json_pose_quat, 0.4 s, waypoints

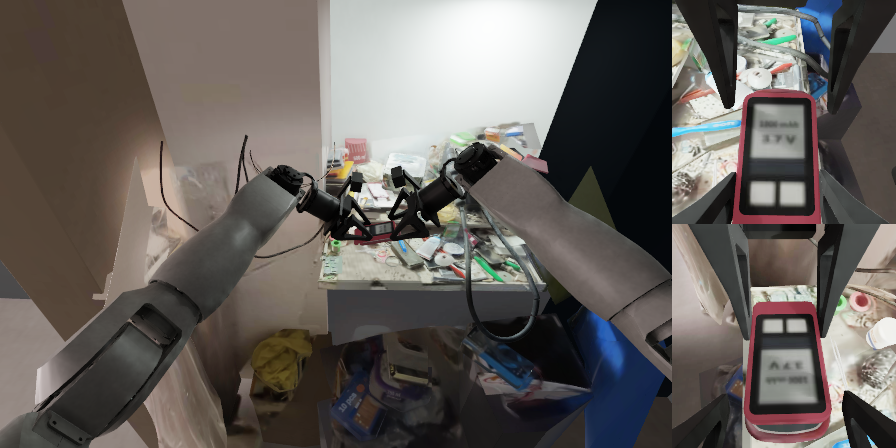R 753 -64 140, 7 68 -73, 100 -7 3, 68. L 758 -2 126, -4 -85 -53, -100 5 0, 51. Base. Camera 153 60 574, 81 1 -58, 1 -100 0
{"right": {"position": [0.753, -0.064, 0.140], "rotation": [0.242, -0.675, -0.638, -0.280], "gripper": 0.068}, "left": {"position": [0.758, -0.002, 0.126], "rotation": [0.349, 0.603, -0.635, 0.334], "gripper": 0.051}, "base": [0.000, 0.000, 0.000]}

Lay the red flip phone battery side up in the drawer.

{"right": {"position": [0.747, -0.094, 0.157], "gripper": 0.069}, "left": {"position": [0.755, 0.010, 0.072], "rotation": [0.298, 0.627, -0.665, 0.274], "gripper": 0.040}}
